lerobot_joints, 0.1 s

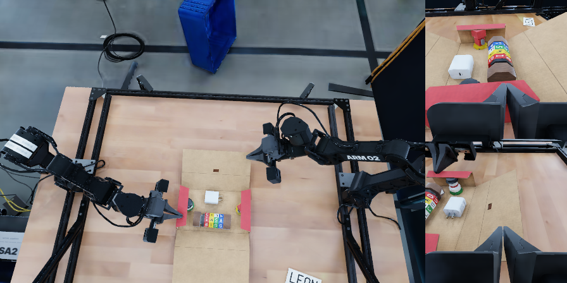R joints -25 80 29 17 -26 -16, 96 -106 105, -5 86 -51, 100 5 -1, 0. L joints -22 91 17 49 -15 -7, -96 111 63, -10 -90 -43, -99 10 1, 0. Camera -224 7 992, 38 1 -92, 5 -100 1
{"right_j1.pos": -24.8, "right_j2.pos": 80.3, "right_j3.pos": 29.2, "right_j4.pos": 16.9, "right_j5.pos": -25.6, "right_j6.pos": -16.1, "right_grip.pos": 0, "left_j1.pos": -22.2, "left_j2.pos": 90.8, "left_j3.pos": 16.5, "left_j4.pos": 49.0, "left_j5.pos": -14.8, "left_j6.pos": -7.2, "left_grip.pos": 0}

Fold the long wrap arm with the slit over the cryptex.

{"right_j1.pos": -30.5, "right_j2.pos": 78.8, "right_j3.pos": 26.6, "right_j4.pos": 17.2, "right_j5.pos": -29.3, "right_j6.pos": -18.5, "right_grip.pos": 0, "left_j1.pos": -22.0, "left_j2.pos": 89.7, "left_j3.pos": 17.2, "left_j4.pos": 44.7, "left_j5.pos": -14.3, "left_j6.pos": -7.3, "left_grip.pos": 0}
